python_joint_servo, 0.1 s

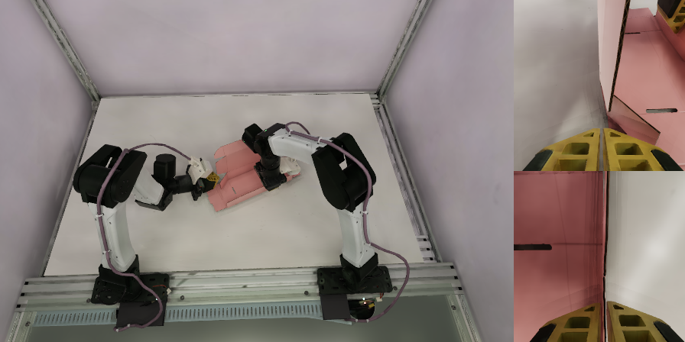R joints 36 117 83 -57 1 101, 303 -90 35, -1 -3 -100, -91 -41 2, 1. L joints -15 117 33 51 48 24, 337 86 27, 35 -86 -37, -92 -38 1, 0. Camera -179 -23 900, 53 -3 -85, -4 -100 1
right.servo_j([0.629, 2.037, 1.444, -0.998, 0.022, 1.764])
right.gripper.move(0.001)
left.servo_j([-0.261, 2.034, 0.573, 0.891, 0.831, 0.427])
left.gripper.move(0.000)

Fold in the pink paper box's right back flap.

right.gripper.move(0.000)
left.servo_j([-0.355, 2.023, 0.489, 1.042, 0.737, 0.322])
